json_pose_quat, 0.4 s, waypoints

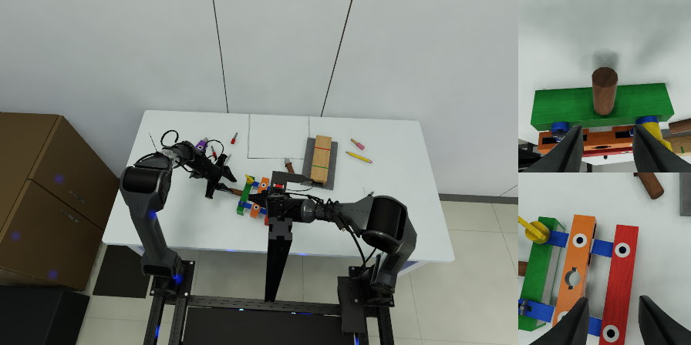R 237 -3 119, 52 3 -86, -8 -99 -8, 37. L 302 149 73, -8 -62 -78, 97 -23 8, 36. Camera -179 21 1016, 49 3 -87, 4 -100 -1
{"right": {"position": [0.237, -0.003, 0.119], "rotation": [0.030, -0.962, 0.052, -0.267], "gripper": 0.037}, "left": {"position": [0.302, 0.149, 0.073], "rotation": [0.236, 0.746, 0.576, -0.237], "gripper": 0.036}}

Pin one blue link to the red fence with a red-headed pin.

{"right": {"position": [0.255, -0.079, 0.162], "rotation": [0.010, -0.959, -0.024, -0.282]}, "left": {"position": [0.316, 0.172, 0.069], "rotation": [0.251, 0.782, 0.559, -0.114], "gripper": 0.037}}
